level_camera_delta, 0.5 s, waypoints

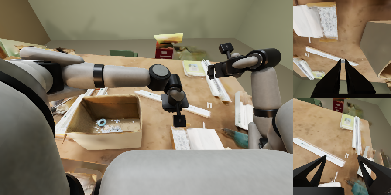R 366 315 492, 12 65 75, 98 -21 2, 89. L 114 413 317, 1 98 18, -100 2 -4, 11. Base. Camera 659, 0 72 70, 100 0 0

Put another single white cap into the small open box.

R500500500500500500500 L551599485499501502494 B500500500
